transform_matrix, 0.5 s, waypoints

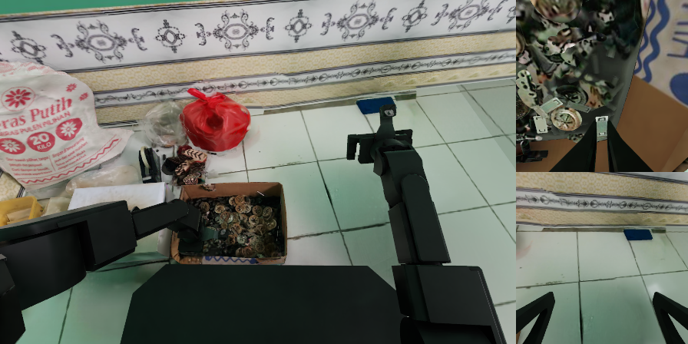R 611 -277 352, 85 -10 -52, -1 -99 17, 99. L 387 222 69, -15 8 -99, -99 -1 15, 10. Base. Camera 218 25 835, 50 0 -86, 1 -100 1
right matrix: 0.533 -0.006 0.846 0.611 0.140 -0.985 -0.096 -0.277 0.835 0.170 -0.524 0.352; gripper: 0.099
left matrix: -0.003 -0.989 -0.149 0.387 -0.997 -0.008 0.078 0.222 -0.078 0.149 -0.986 0.069; gripper: 0.010
base: 0.000 0.000 0.000

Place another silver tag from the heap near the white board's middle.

right matrix: 0.532 -0.007 0.846 0.611 0.140 -0.985 -0.096 -0.277 0.835 0.170 -0.524 0.351
left matrix: -0.007 -0.989 -0.146 0.388 -0.998 -0.003 0.067 0.219 -0.066 0.146 -0.987 0.071; gripper: 0.008
